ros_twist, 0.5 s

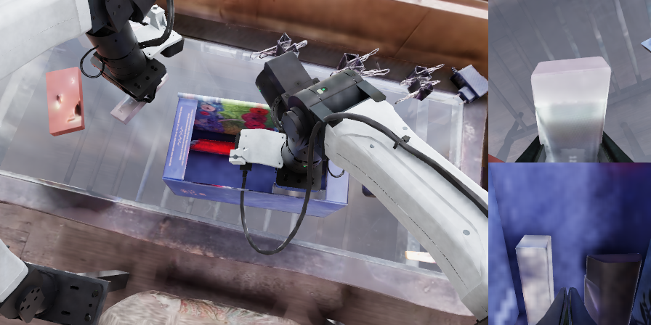R 287 -60 66, -2 0 -100, 100 9 -2, 3. L 371 228 75, 0 0 -100, -41 -91 0, 30. Camera 124 4 625, 28 3 -96, 21 -98 3

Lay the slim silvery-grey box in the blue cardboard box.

right_twist: {linear: {x: -0.001, y: -0.003, z: -0.019}, angular: {x: 0.00, y: 0.01, z: -0.01}}
right_gripper: {position: 0.002}
left_twist: {linear: {x: -0.003, y: -0.003, z: 0.007}, angular: {x: -0.01, y: 0.00, z: -0.03}}
left_gripper: {position: 0.018}
